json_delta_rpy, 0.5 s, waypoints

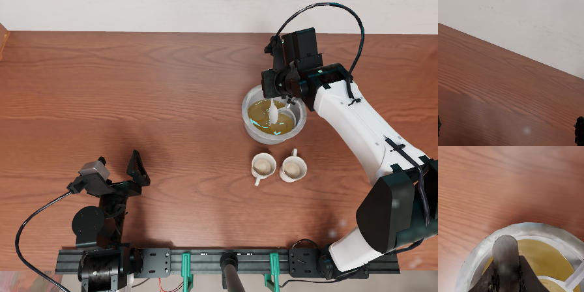R 457 -105 170, 52 23 -82, 25 -96 -11, 12. L 242 270 171, 99 3 -15, 9 -94 34, 95. Camera 65 35 785, 32 -1 -95, 0 -100 1

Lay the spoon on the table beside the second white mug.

{"right": {"position": {"x": -119.9, "y": -141.6, "z": -30.9}, "rotation": {"roll": -7.0, "pitch": 23.6, "yaw": -18.2}, "grip": 0.00}, "left": {"position": {"x": 0.0, "y": 0.0, "z": 0.2}, "rotation": {"roll": 0.0, "pitch": -0.1, "yaw": 0.0}}}
